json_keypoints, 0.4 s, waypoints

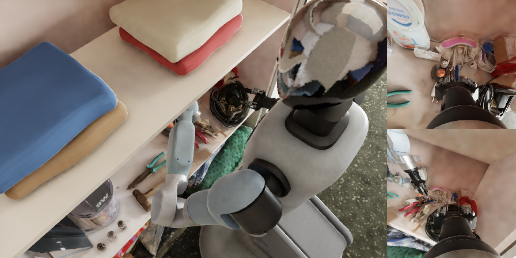R 351 -317 170, 97 8 -25, 16 -92 35, 42. L 512 -98 78, 41 -31 -86, -6 -95 32, 37. Camera -46 445 1124, 37 -42 -83, -75 -66 0
{"right": {"points": [234.9, -325.8, 199.1, 345.9, -288.1, 159.1, 355.9, -345.1, 180.4]}, "left": {"points": [462.4, -60.4, 181.0, 509.9, -125.3, 87.5, 513.4, -71.0, 69.2]}}

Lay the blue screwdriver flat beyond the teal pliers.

{"right": {"points": [235.8, -326.4, 198.7, 346.8, -288.3, 158.6, 356.8, -345.6, 179.9]}, "left": {"points": [460.0, -68.2, 186.1, 507.4, -135.4, 94.0, 511.9, -80.5, 74.7]}}
